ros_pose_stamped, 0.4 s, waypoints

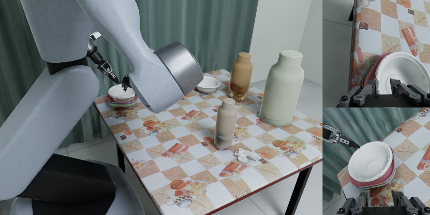R 225 71 126, 9 73 -68, 80 -46 -38, 39. L 238 283 81, 49 -38 -79, 1 -90 43, 23. Camera -108 -840 620, 40 76 -51, 89 -46 0
right_pose: {position: {x: 0.2251, y: 0.0708, z: 0.1259}, orientation: {x: -0.826, y: -0.399, z: -0.215, w: 0.335}}
right_gripper: {position: 0.0393}
left_pose: {position: {x: 0.2384, y: 0.2830, z: 0.0814}, orientation: {x: 0.944, y: 0.059, z: 0.245, w: 0.214}}
left_gripper: {position: 0.0229}

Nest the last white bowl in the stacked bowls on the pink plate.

right_pose: {position: {x: 0.2252, y: 0.0706, z: 0.1259}, orientation: {x: -0.826, y: -0.399, z: -0.215, w: 0.335}}
right_gripper: {position: 0.0404}
left_pose: {position: {x: 0.2520, y: 0.2853, z: 0.1097}, orientation: {x: 0.942, y: 0.067, z: 0.249, w: 0.214}}
left_gripper: {position: 0.0232}
